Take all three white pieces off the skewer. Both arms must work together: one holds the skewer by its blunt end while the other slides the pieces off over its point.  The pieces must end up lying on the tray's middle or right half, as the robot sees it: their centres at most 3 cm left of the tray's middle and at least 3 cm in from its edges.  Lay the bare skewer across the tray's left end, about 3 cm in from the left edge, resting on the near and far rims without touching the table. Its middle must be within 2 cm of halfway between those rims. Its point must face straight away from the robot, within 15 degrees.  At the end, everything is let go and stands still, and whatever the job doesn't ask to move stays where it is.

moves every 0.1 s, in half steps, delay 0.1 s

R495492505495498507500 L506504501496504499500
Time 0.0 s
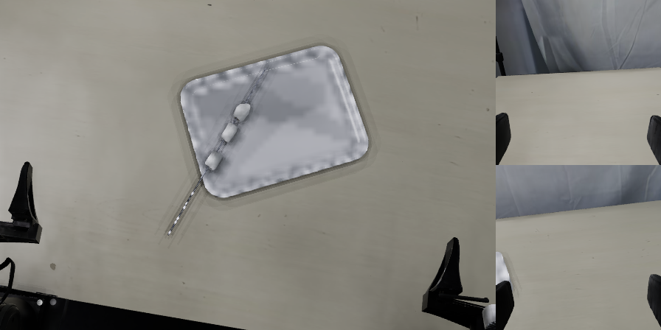C576 R574676271520525595597505478098 L421671297507514599599512492098

R487482508490496514500 L514506502489506496500
R475464520480494525493 L527512506478514491494
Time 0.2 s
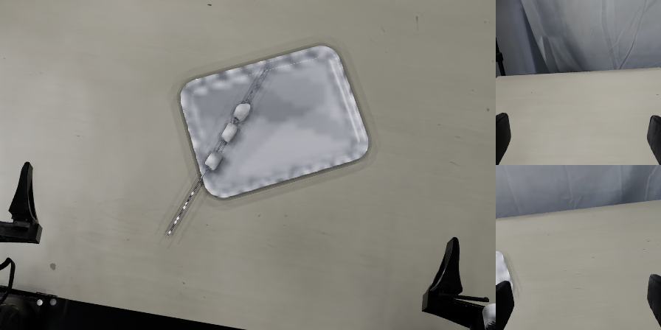C576 R574676271520525595597505478098 L421671297507514599599512491098

R464450530473492536493 L539516506468520487494
R450444546466492544491 L554518508461524486491
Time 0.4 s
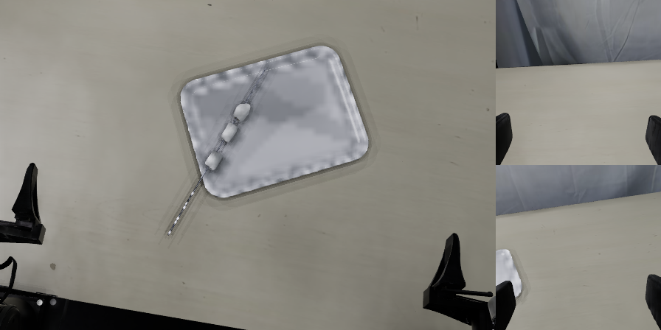C576 R572672272516533593597511480094 L424673297511521597599509487094

R444446557460494546494 L564524509457526484494
R434456573456498543491 L568528508454524489492
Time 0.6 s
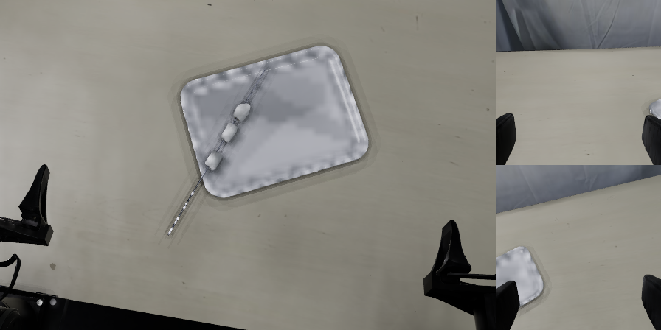C576 R568666276508542590596522482089 L428675298519531593598504479089

R431466581453502539493 L572530505452524491494
R425482590450506532491 L575534501450520493491
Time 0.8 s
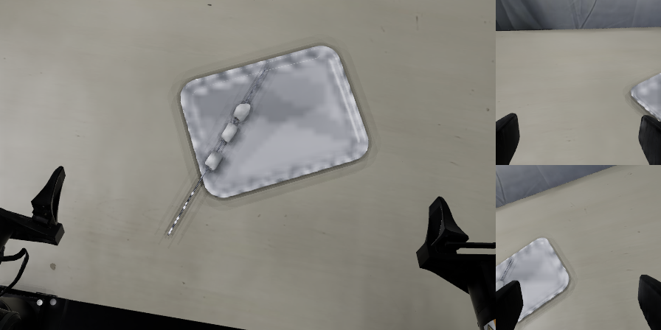C576 R562662282500554584593532480083 L433678298526542587596499471084

R416494598448506530493 L579536498451518497494
R396518601445510526490 L584544493450516504490
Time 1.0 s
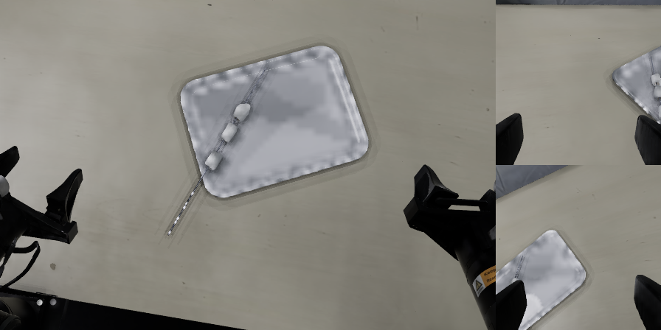C576 R556660290496565576589536474077 L440681298533554578593493465078

R386534600445512522493 L584548491453514511493
R376556590446516516491 L587554485454512517489
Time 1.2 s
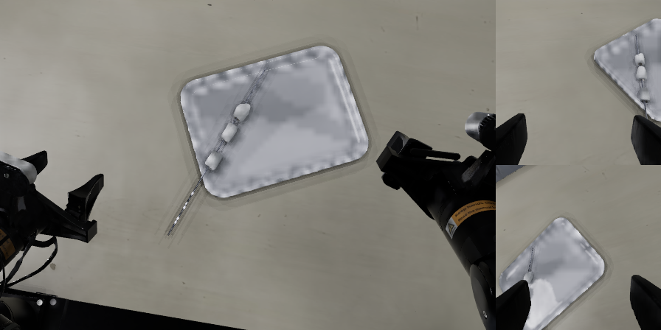C576 R547661299492575565586538467071 L446684297536565567591489461072

R377574581447516510494 L590560478457512521493
R376586563452518505492 L592570466459512526489
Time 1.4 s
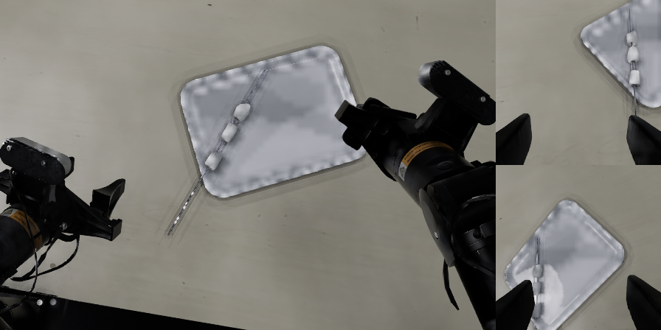C576 R537665307491584553583536457066 L453689296535575557591488459066

R379596553456518501495 L591576460466510529493
R394594534463516497494 L579574460475508532491
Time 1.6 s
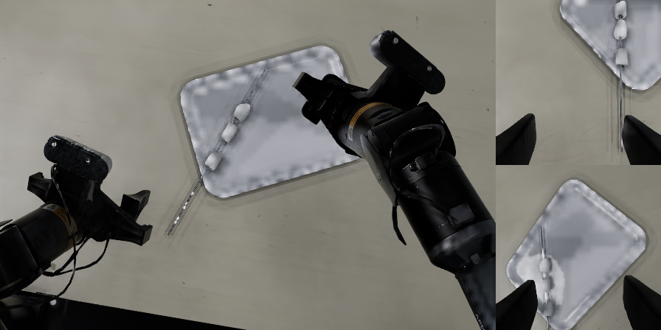C576 R526672313492590542581531450061 L461695293531583546589490456059

R411586524467516495500 L565566462482506531494
R437564514477512495500 L544548471489504524495
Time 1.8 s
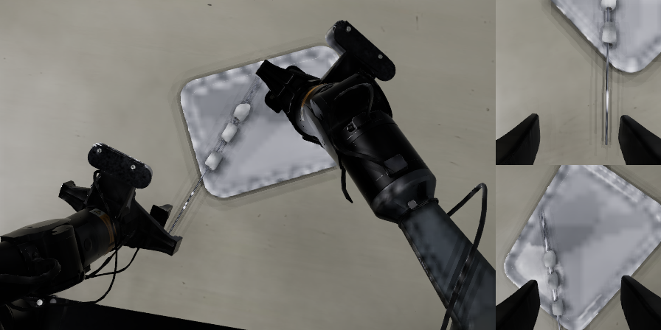C576 R517680316494594533579525444058 L467701289524589538589495454054

R456546507483508494500 L531534479492502517500
R478526501490506498500 L517520489496500511500
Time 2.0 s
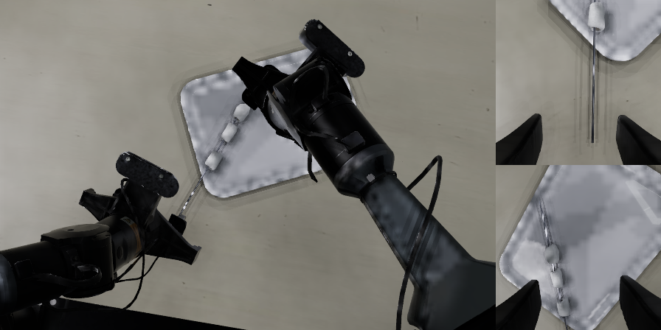C576 R512685317496596528577521440057 L471705287519592535588499453051

R491512497493504497500 L507510495
R499506496 L502504498
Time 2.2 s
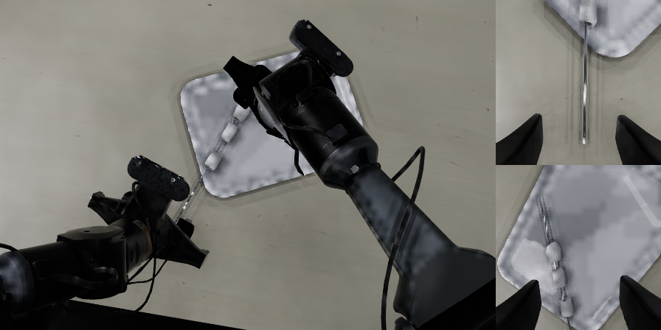C576 R510687318497596526577519439057 L473707286518592534588501452051

R501504496
R501506496
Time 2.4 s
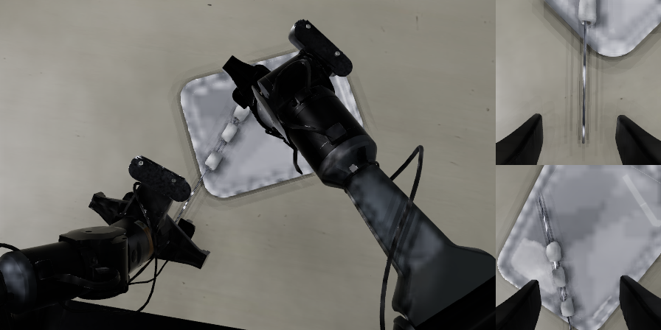C576 R510687318497597526576519438057 L473707286518592534588501452051

R501506496
R502506498
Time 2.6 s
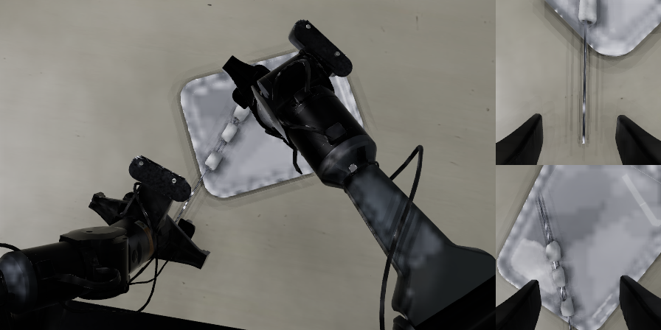C576 R509687318497597526576519438057 L473707286517592534588501452051

R502504498
R502504498
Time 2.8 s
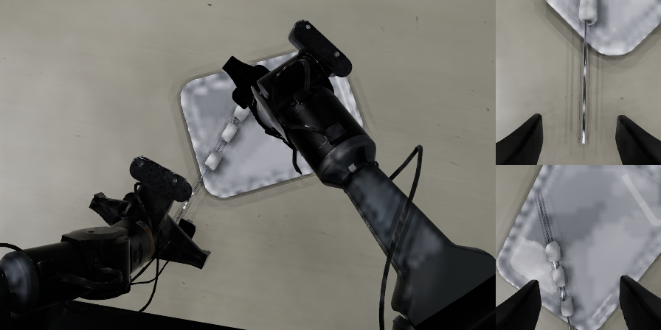C576 R509687318497597525576518438057 L473707286517593534588502453051

R502504498
R502504498
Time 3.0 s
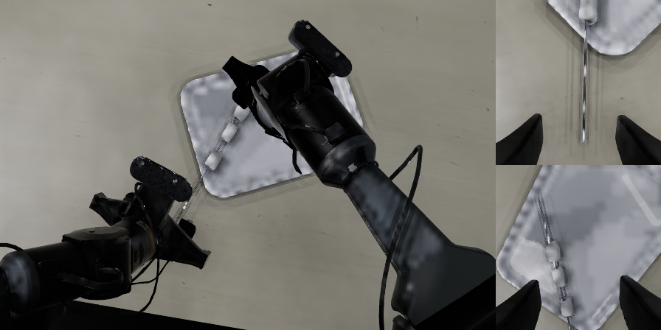C576 R509687318497597525576518438057 L473707286516593534588502453051

hold
hold
hold
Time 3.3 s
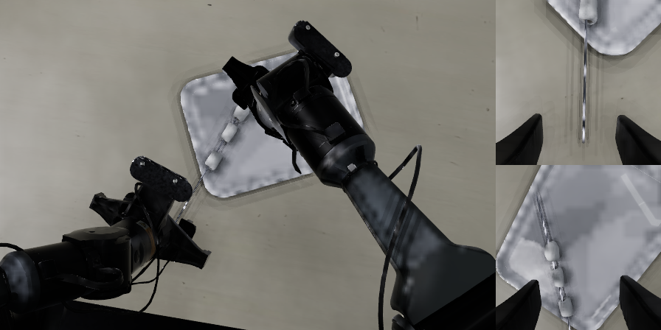C576 R510687317498597525576518438057 L473707286516593534588502453051

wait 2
L504518497494502503488
L505536495487502506488
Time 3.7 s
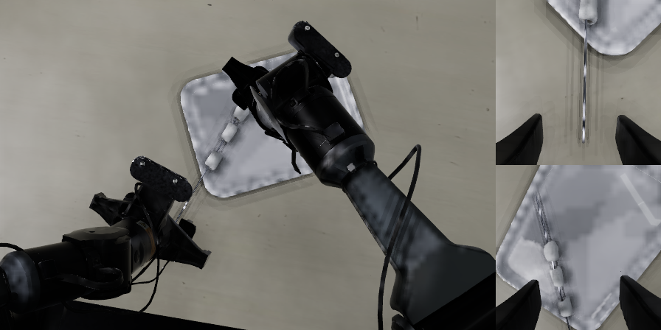C576 R510687317498597525576518438057 L473707286516593534588502453051

L505550493485502506483
L507554495484500504488
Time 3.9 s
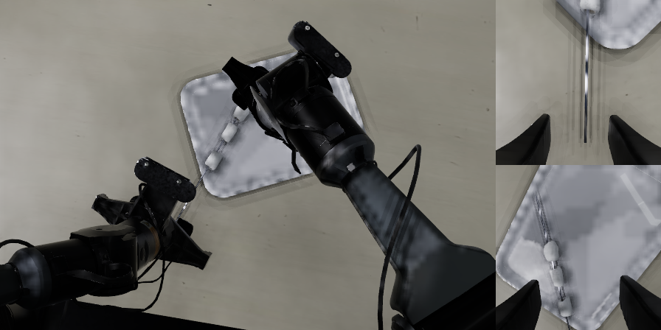C576 R510687317498597525576518438057 L472711285512594531588504452037

L510548497490500500488
L508542501496500499493
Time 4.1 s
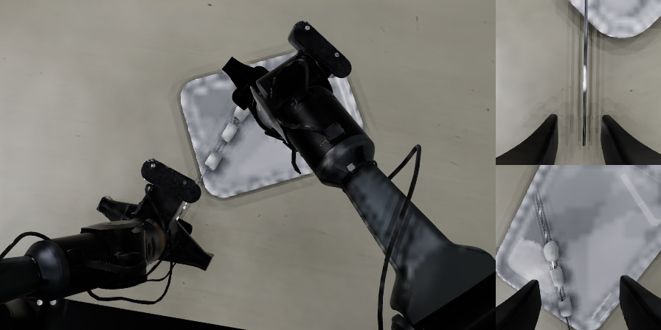C576 R510687317498597525576518438057 L472715284510596527588504452027

L506526501499500496490
L502516502499500496493
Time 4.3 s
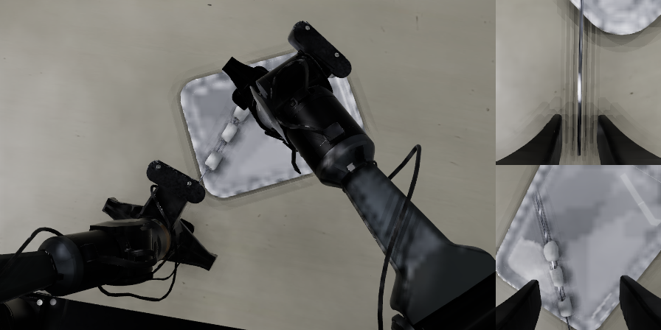C576 R510687317498597525576518438057 L473718284511596525588503452021

L498508500500500498480
L498506500500500498483
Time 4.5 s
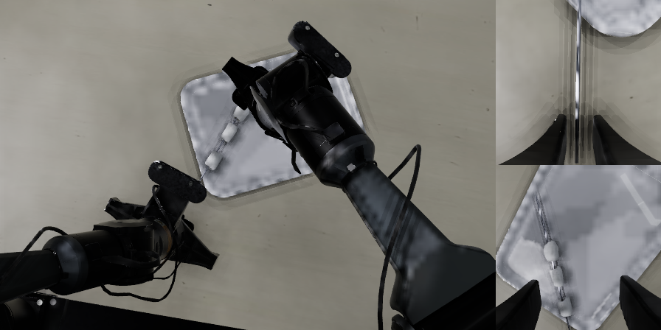C576 R509687317498597525576518438057 L474719285511596526588503452011

L496504499
L496504499
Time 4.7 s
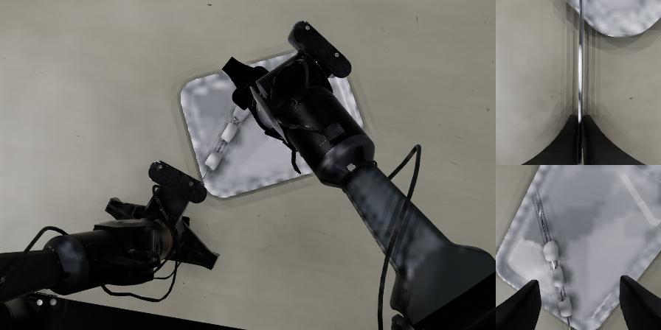C576 R509687317498597525576518438057 L474719285511596526588502452001

L496502499
L496502499
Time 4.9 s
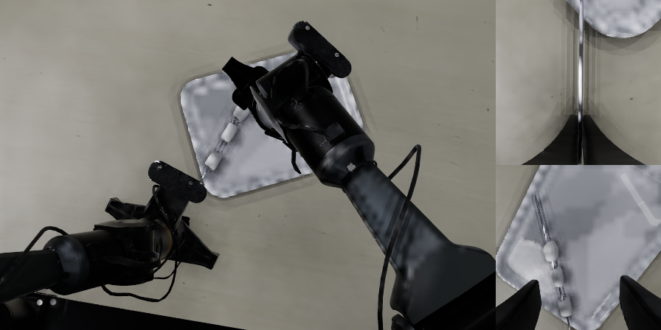C576 R510687317498597525576518438057 L474719285511596526588502452001

R490512489496498501500 L493482497
R480524477492498503500 L493462495
R463548453486498504494 L480456463498510500499
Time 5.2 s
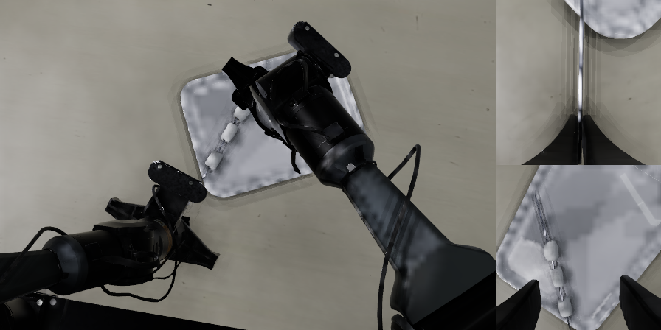C576 R509688317498597524577517438057 L474718285512596526588502452001

R447568433481500505494 L468460434498520500499
R443580434479500505494 L460478409500526500499
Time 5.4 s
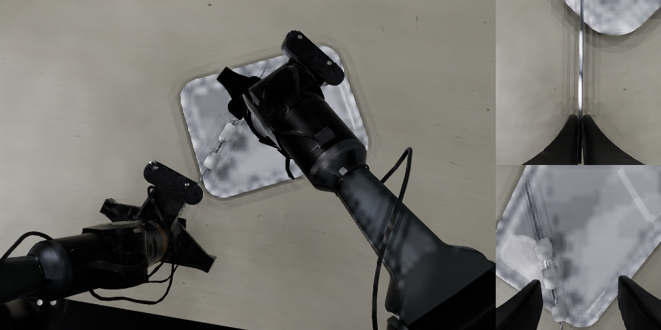C576 R507691313498598521577515438053 L473714282513596526587501450001

R447582441479500507500 L451494400500528502499
R462576461487502506500 L458502419498520500499
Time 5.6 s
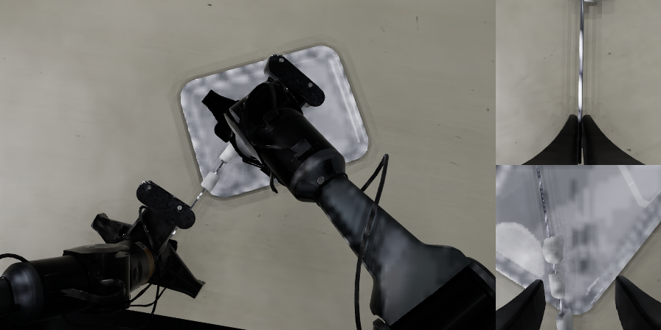C576 R502697308498599515578511438050 L470712274515596524582501443001

R474572478493502505500 L468502446500514500499
R483562492 L482500472500508500499
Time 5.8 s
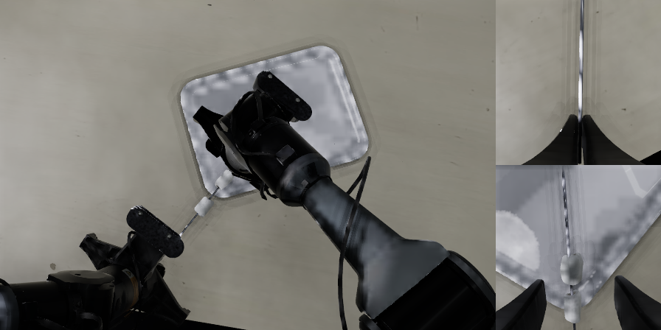C576 R499703304497599511578509438049 L467712267516596523578501438001

R488554498 L488500488
R494534499 L491500497
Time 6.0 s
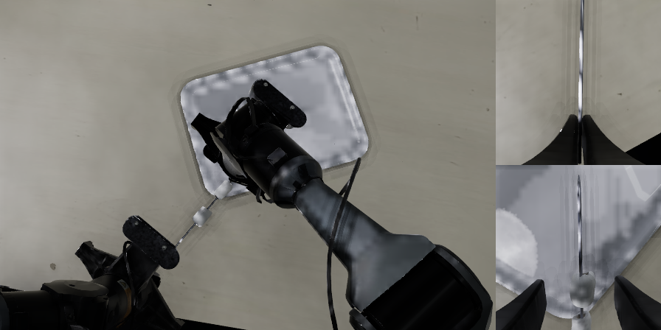C576 R499708304497599511578509438049 L466712265517596522577501436001

R496518499 L492500499
R495508497 L492500501
